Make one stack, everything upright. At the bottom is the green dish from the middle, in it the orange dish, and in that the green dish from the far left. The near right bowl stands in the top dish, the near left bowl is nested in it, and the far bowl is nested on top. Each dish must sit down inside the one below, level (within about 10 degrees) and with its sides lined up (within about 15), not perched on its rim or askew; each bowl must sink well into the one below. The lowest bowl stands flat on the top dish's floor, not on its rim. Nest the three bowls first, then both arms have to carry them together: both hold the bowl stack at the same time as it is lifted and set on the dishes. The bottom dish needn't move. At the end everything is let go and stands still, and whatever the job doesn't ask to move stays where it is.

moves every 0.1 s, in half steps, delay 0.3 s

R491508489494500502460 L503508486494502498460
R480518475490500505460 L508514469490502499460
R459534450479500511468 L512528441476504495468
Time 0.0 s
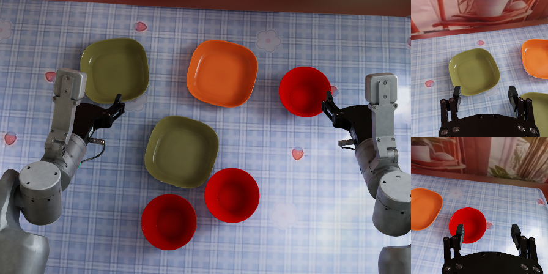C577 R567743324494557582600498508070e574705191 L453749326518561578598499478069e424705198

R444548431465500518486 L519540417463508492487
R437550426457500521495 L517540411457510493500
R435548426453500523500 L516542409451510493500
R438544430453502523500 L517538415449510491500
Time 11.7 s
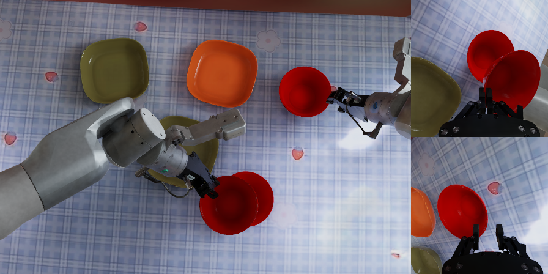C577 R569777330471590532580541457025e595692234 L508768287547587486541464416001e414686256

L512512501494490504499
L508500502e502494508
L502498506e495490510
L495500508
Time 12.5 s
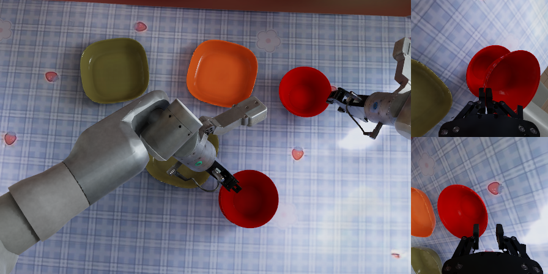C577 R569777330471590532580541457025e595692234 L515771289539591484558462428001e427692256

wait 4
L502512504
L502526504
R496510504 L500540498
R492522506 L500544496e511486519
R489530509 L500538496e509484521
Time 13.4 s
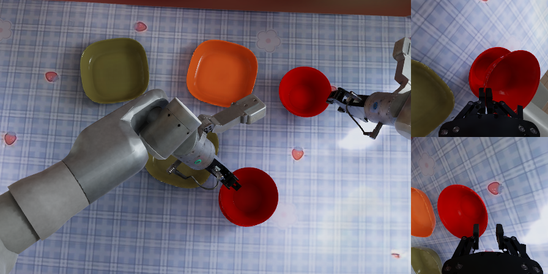C577 R569777330471590532580541457025e594692235 L515772290540591485558462428001e427691256

R489532511498498502500 L494530500
R491526509 L500520496
R495518508 L500514494
R496512506 L502508496
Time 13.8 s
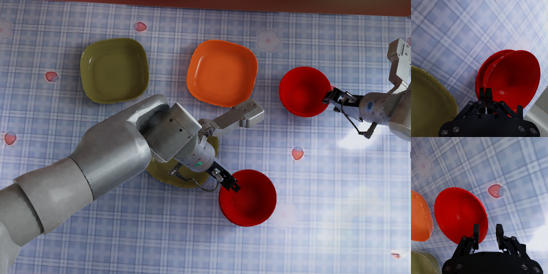C577 R567781331470590532580542457025e592692237 L515779290540591485558462428001e429690259

R498508504 L500506496e503490512
R500506502500500498475 L500504496498502500516e501486514
R500504500500500498475 L494504500500502502516
R500502500500500500486 L488484503500498500513
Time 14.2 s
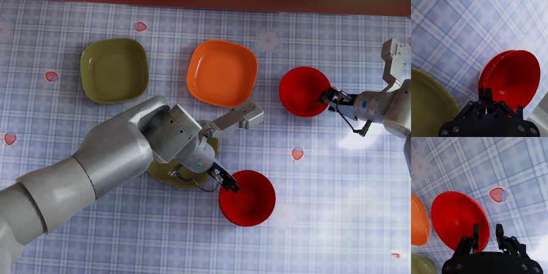C577 R566785333469590531580542458025e589691241 L515781290540590484558462428001e430689259

L482468503
R500482498 L465466542506476498500
R500464498 L453470577514456495500
R488438475502496500498 L449488581514446493509e446506465
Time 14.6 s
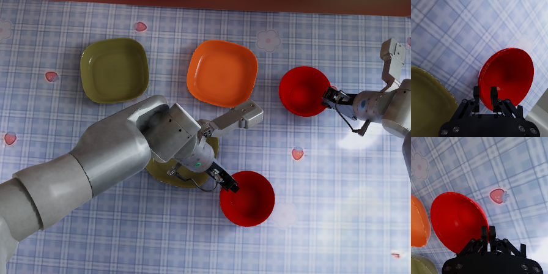C577 R565785333469590531580542457004e589691241 L515780290540591484558462428016e429688261

R475420451500494498498 L455502575513444491509e462510466
R457436418500492498498 L455510575514444493505
R444454401500490498498 L460512569512444493500
R439480384498488498498 L464514568514444493500
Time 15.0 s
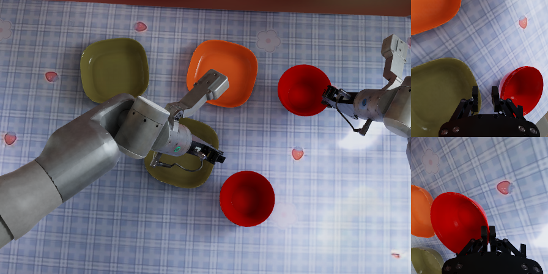C577 R563776330470590530581541458004e593692235 L506774306545589507577466447022e419689254

R437488384500488498498 L464516572513444491500
R437496380498490496498 L468524574511446491500
R433498380496490496498e497508420 L469528580512448493500
R435502386498490498498e493508426 L484528561508462494500
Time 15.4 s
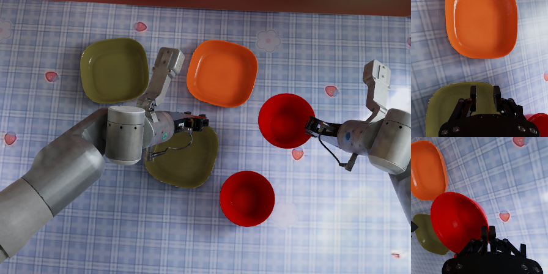C577 R552767310470591528585539464004e597696218 L497775324540584536592466478025e417694248

R437504394498492500498 L496528540504476496500e550516501
R455512421498494500498 L503518518502490498500e532510498
R473516448 L506508500
R488510475 L502504498
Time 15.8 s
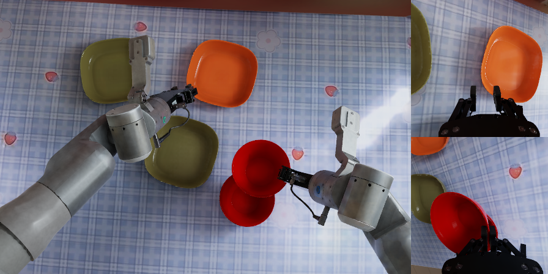C577 R539766288470592526588537470004e598697203 L491780339529579554593463505025e424697246

R495502490
hold
hold
hold
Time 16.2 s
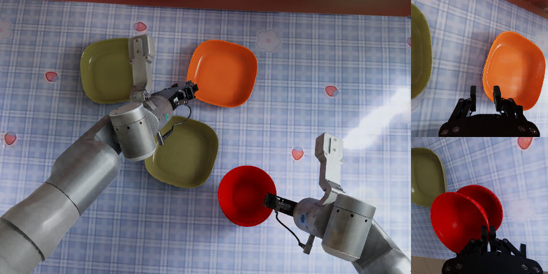C577 R534768279470592524588537471004e597697197 L491781340528579555592462508025e428699246

R502514500
R502528500
R502540498 L506510506
R500542500 L511520511
R500536500 L511524517
R500528500 L511526519
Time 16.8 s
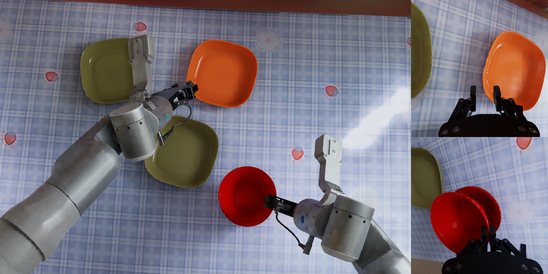C577 R534772279470592525588537471004e597697197 L491782340528579555592461508025e429699246

R498518500 L509520517
R498512500 L507516514
R498506502 L505510510
R500504502 L504508506
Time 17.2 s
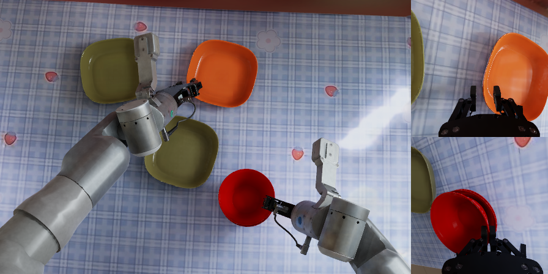C577 R534779279470592525588537471004e596698198 L493787344528579555592461508025e434698249

R500500500502500502515 L502504504500500502475
R500498500502500502515 L500502502500500502475
R506488494500500500511 L500500502500500500487
R510476493
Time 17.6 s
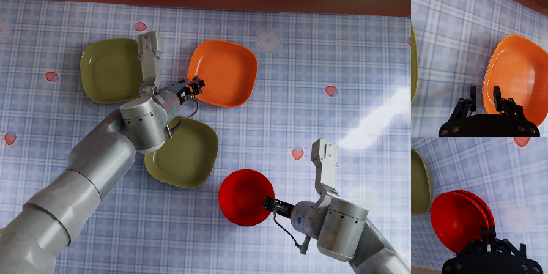C577 R534780279470592525588537471004e596698198 L494789345528579555592461508025e438697251

R520460495494482502500 L498484500
R528450498488464505500 L498468498
R540468530490456505514 L484452471500502500499
R537492548488454505514 L469444444
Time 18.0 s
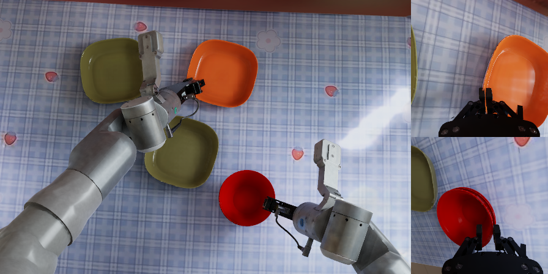C577 R534776277467592523588538473017e598696199 L494788345528579555592462508001e437697251

R521512541490468503509 L451460413498502502499
R500520528496480502500 L443476395498502504499
R492516506498488502500e515482543 L441490385498504504499
R498504504e526472532 L441496387498504504499
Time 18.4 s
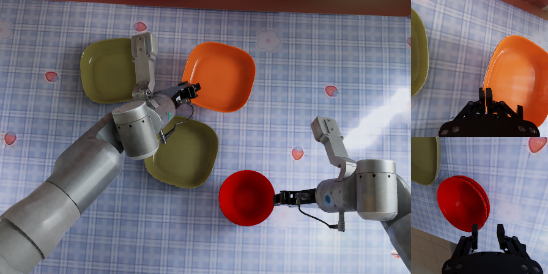C577 R540772281459591502591541498029e603693211 L491778338528579555592463507001e425698244

R512500503 L441502395e435486418
R506500502 L446506401498502504499e445484423
L462514428
Re517478519 L475518453
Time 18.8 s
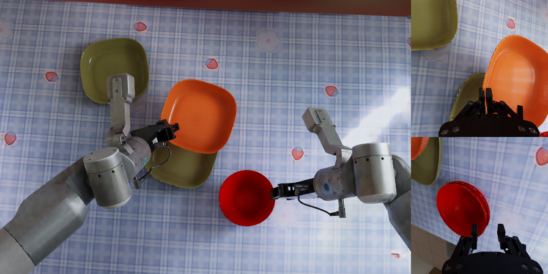C577 R539774283458591498591542504030e604691219 L480775317527580554594465505001e408697229

Re517478519 L489508483
R508500502 L496504492
hold
R496502498
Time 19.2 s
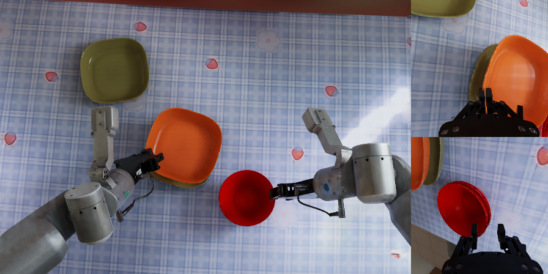C577 R538774282457590498590543503030e606689220 L474777305526580553594466504001e402695220

hold
hold
hold
hold
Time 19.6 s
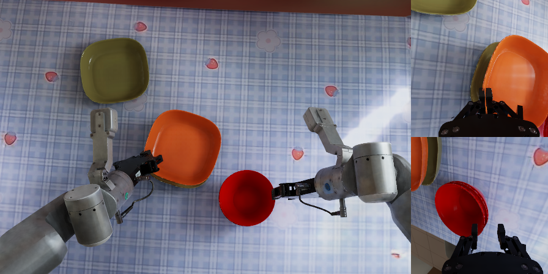C577 R539774283458591498591542504030e606688221 L473778304526581553594467504001e401695219

hold
hold
L500512502
L500526502
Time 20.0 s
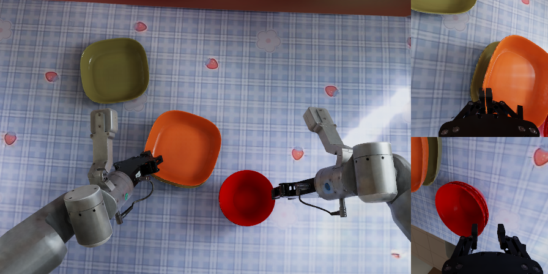C577 R539774283458591498591542504030e607688221 L473778303526581553594467504001e401695219

L502532498
L504530496498500498499
L504522498
L502516500
L504508500
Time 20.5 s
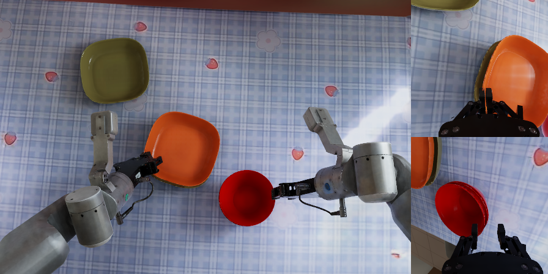C577 R539774283458591498591542504030e607688221 L473782304526581553594466505001e403696219

L504504500
L504500500500500500516
L504500498500500500516
L499486490500500500513
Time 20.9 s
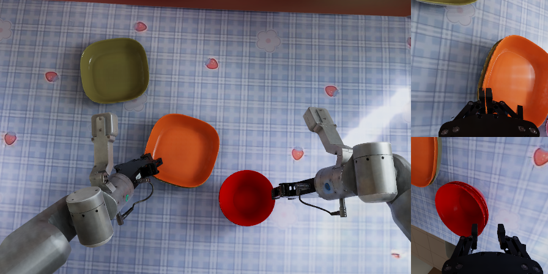C577 R539774283458591498591542504030e607688221 L473785304526581553594466505001e404696219

L495474480
L460466502494494498500
L428462532490486497500
L406470572490478497508
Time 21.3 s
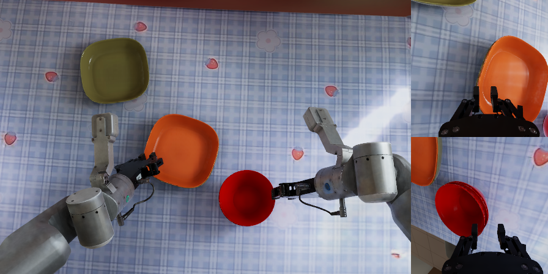C577 R539774283458591498591542504030e607688221 L473783302527580553594466505017e403696219

L407482592488474495508
L406490602486472493506e516506539
L410492606486472493500e525510549
L422500599488474493500
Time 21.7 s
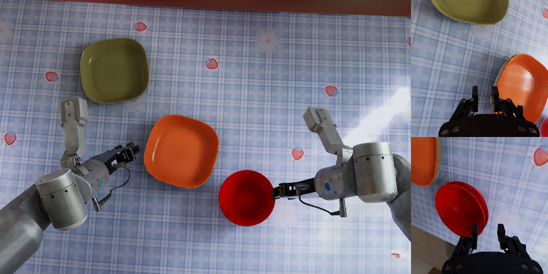C577 R539774283458591498591542504030e607688221 L460778309524584548591463519021e398692221

L430504596490478495500
L456510571494484496500
L479512551498490496500
L495510522
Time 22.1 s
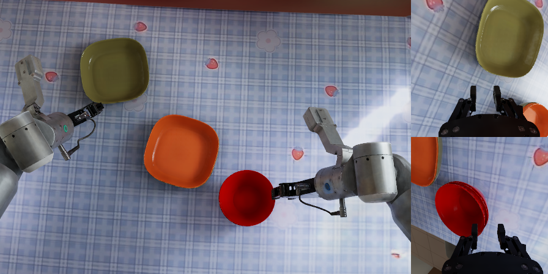C577 R539774283458591498591542504030e607688221 L442779328520588542584462539025e402693230

L498502508
hold
hold
hold
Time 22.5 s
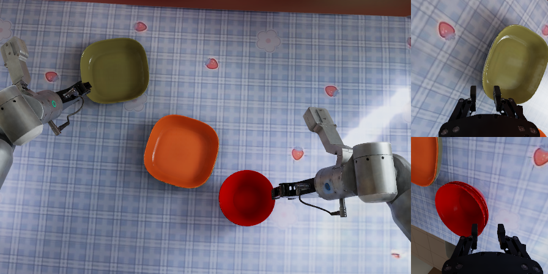C577 R539774283458591498591542504030e607688221 L437781336519589542581462545025e406693237

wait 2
L504512504
L506522508
L509528511
L507530516
L507526514
L505518512
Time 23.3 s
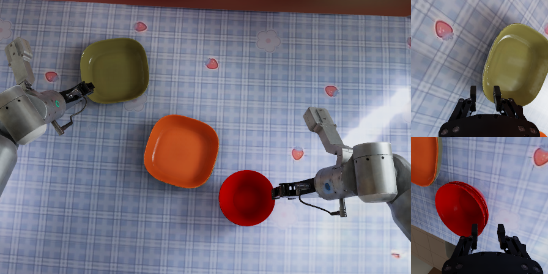C577 R539774283458591498591542504030e607688221 L438783337519589541581462545025e408693239

L502512508
L502508506
L500504504500500502475
L500502504500500502475
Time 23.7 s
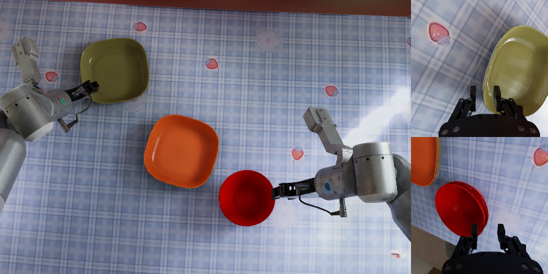C577 R539774283458591498591542504030e607688221 L440789340519589541581462545025e413694243

L500502502500500500486
hold
L500482498
L500464496500504500500
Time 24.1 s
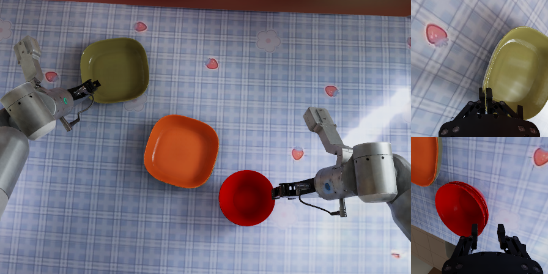C577 R539774283458591498591542504030e607688221 L440789340519589541581462544002e414694244

L520442475500512500499
L539430452500518502499
L566442426500526502499
L575462409498530502499
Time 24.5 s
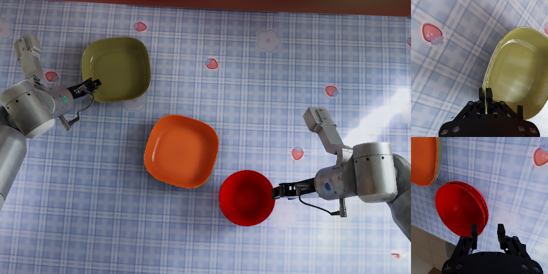C577 R539774283458591498591542504030e607688221 L442784339520589540583463542001e411693242

L582478399498532502499e485510449
L586488397498534504499e493512454
L582498403498528502499
L579506409498526500499
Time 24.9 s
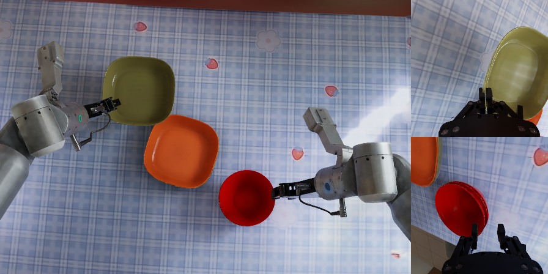C577 R539774283458591498591542504030e607688221 L455774324525590535590465526001e404693233

L552522435496516500499
L530530462498510500499
L513518485
L504506492
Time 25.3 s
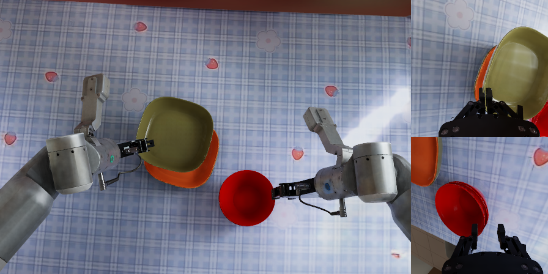C577 R539774283458591498591542504030e607688221 L470773307530591530594466509001e404695227

hold
hold
L498514498
L498526498
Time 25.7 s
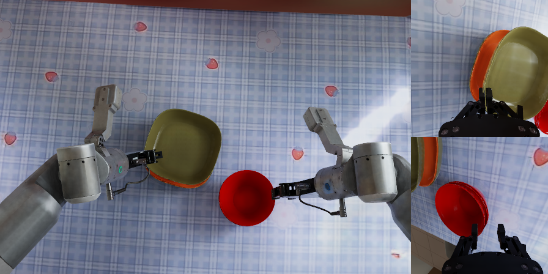C577 R539774283458591498591542504030e607688221 L474776303531591528594467505001e405696226

L500532496
L502528496
L500520498
L500514500
L500506502
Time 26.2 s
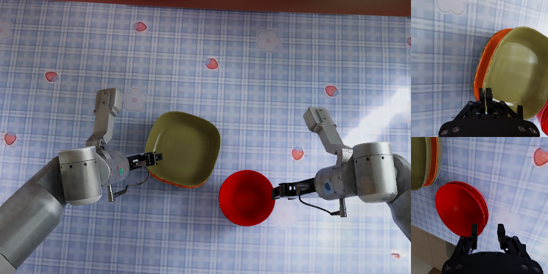C577 R539774283458591498591542504030e607688221 L474780303531591528594467505001e405696226

L502502502
L502500504500498498516
L500498502500498498516
L494480496500500500513
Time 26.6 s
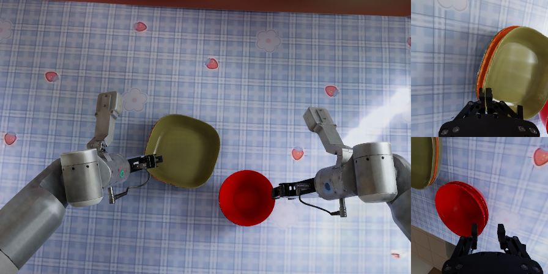C577 R539774283458591498591542504030e607688221 L473784302531591528594467505001e406697226

L487464491
L520452469494502496500
L555448447486506495500
L595458440481510491513
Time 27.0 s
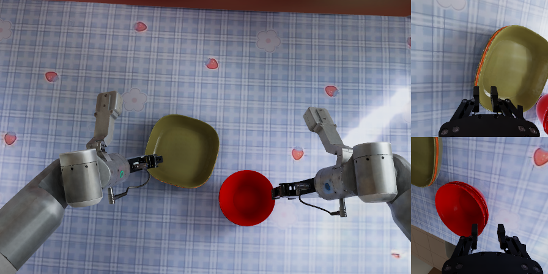C577 R539774283458591498591542504030e607688221 L473781301531591527594466505017e406697225

L613472441477512489513
L619486443479512489509
L613496451481510491500e575534507
L580510465488508493500e560524504
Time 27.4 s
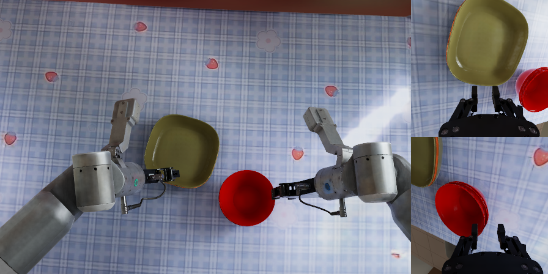C577 R539774283458591498591542504030e607688221 L486773290535592515593463505025e408698224

L553516483494504494500
L519516491
L510502497
hold
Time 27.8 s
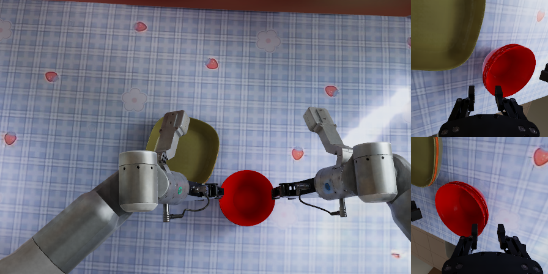C577 R539774283458591498591542504030e607688221 L505773282541591502591459503030e420704227

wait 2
R494514500 L506514500
R488528501 L512530501
R478538497 L518540499
R476542497e481508521 L520542501
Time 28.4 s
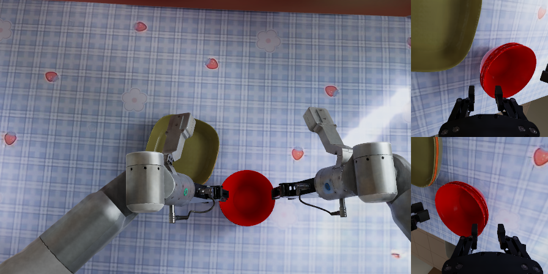C577 R539775283458591499591542504030e606688222 L507775281541591501591459503030e423704227

R478536497e487502523 L516534499
R488526501 L512526499
R490516501 L508518502
R490512501 L506512500
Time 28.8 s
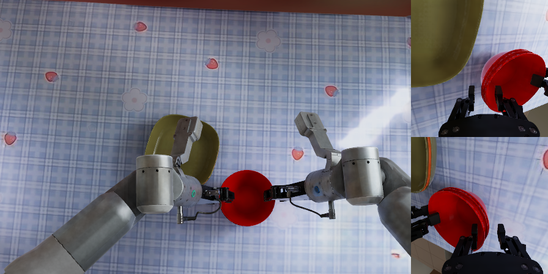C577 R536783283458591499591542503030e603690224 L510782281541591501591459503030e426705228

R492506500498500500471 L504506502500500500470
R494502500498500500471 L502504500500500500470
R496500500500500500482e505494510 L502500500500500500483
R500500500500500500492e506492508 L496502500500498500492
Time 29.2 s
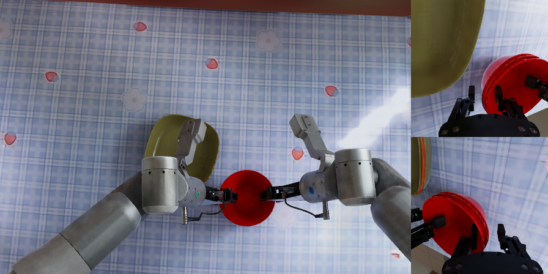C577 R535786283459591498591542503024e602690226 L511786281541591501591459503024e428705229

R500486500500500500493 L498490500500498500492
R500474500500500500493 L496478500500500500492
R492452506 L490456507
R487434511 L483438511
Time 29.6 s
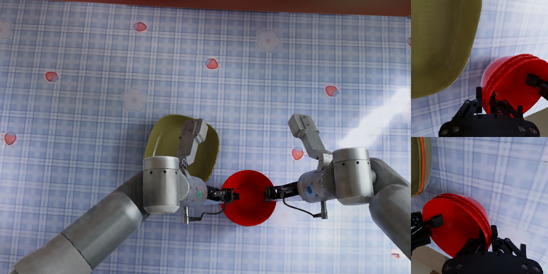C577 R534786283459591498591541503008e602690227 L512785281542591501591458503009e428705229

R460442535 L458446533
R437458552 L435462552e471488510
R424472565e452506563 L420476563e467484518
R422480565e444502568 L420484565
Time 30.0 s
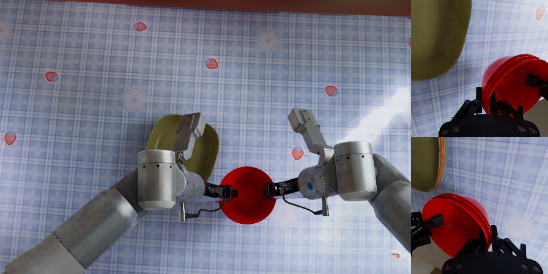C577 R532776284459591497591541503008e603689227 L510776282542591500591458502009e425705229

R422486565 L418490565
R420490565 L418494565
R426494561 L423500559
R431498554 L429502554e466468536
